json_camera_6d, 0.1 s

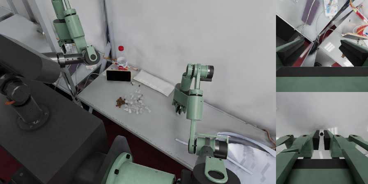R 230 105 1089, 4 60 80, 73 53 -43, 10. L -365 -225 1100, 0 63 78, 99 -10 9, 75. Camera 953, 0 -63 -78
{"right": {"position": [0.230, 0.105, 1.089], "rotation": [0.686, -0.599, 0.414, 0.727, 0.533, -0.434], "gripper": 0.010}, "left": {"position": [-0.365, -0.225, 1.100], "rotation": [-0.134, -0.769, 0.625, 0.991, -0.102, 0.086], "gripper": 0.075}}

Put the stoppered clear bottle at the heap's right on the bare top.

{"right": {"position": [0.230, 0.105, 1.089], "rotation": [0.686, -0.599, 0.414, 0.727, 0.533, -0.434], "gripper": 0.030}, "left": {"position": [-0.365, -0.225, 1.100], "rotation": [-0.134, -0.770, 0.624, 0.991, -0.103, 0.086], "gripper": 0.075}}
